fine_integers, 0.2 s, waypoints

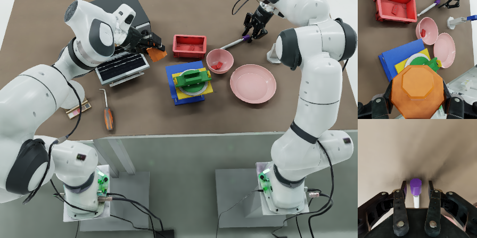R 638 -316 14, -19 38 -91, -90 -43 1, 42. L 380 91 263, 16 -64 -75, -16 -76 62, 59. Camera -317 18 1165, 42 0 -91, -2 -100 -1
63848,-31556,1390,-24276,15265,5374,4151,37999,9121,26311,24301,-1286,2703,5946

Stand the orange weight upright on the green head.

63851,-31562,1390,-24269,15267,5374,4195,39996,5014,26896,24405,-4171,4707,1906
